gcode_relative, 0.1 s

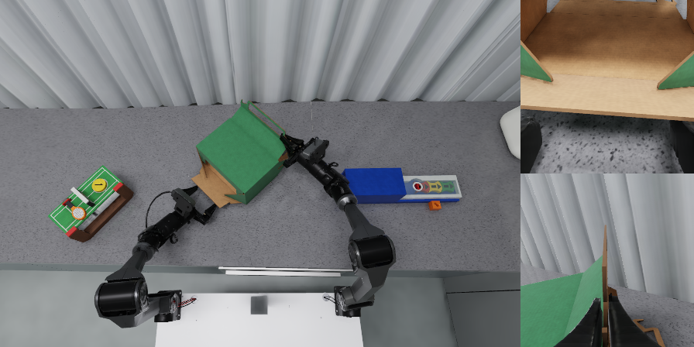R 485 -98 172, 72 69 0, 68 -71 -20, 2. L 338 175 31, 70 -59 -41, -65 -76 -1, 90. Camera -1 -4 1056, 38 -1 -92, -3 -100 0

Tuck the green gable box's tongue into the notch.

T1 G91 G1 X0.2 Y-0.4 Z0.0 A0.0 B0.0 C0.0 S0.0
T2 G91 G1 X4.2 Y-3.8 Z6.9 A-0.4 B-0.3 C0.1 S90.2
